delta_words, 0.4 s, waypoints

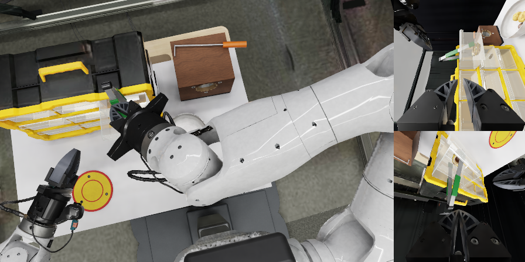R -164 608 168, -64 57 52, -63 0 -78, 0. L -286 734 92, 39 0 92, 0 100 0, 22. Camera 1025, 0 98 20, 100 0 0

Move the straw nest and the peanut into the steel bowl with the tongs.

R right 12 down 4 away 9 tipnear 5 ccw 12 tipright 2 open 19 L right 0 tipaway 0 close 1
